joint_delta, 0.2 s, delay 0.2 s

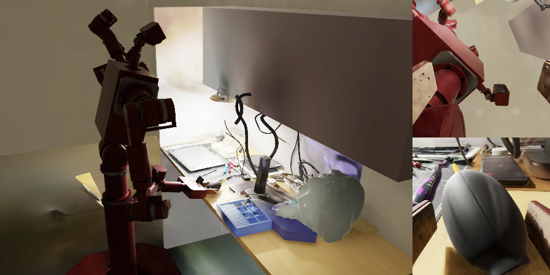R joints 109 -74 -146 -100 -61 52 81, 316 -176 24, 96 10 -26, 10 -99 -1, 65. L joints -124 45 -34 118 -21 94 -20, 150 417 437, 6 -99 -12, 89 0 45, 74. Camera -304 -1656 858, 35 87 -34, 93 -38 0

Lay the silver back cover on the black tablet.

R486500501490490503492509 L604265646484449452552500
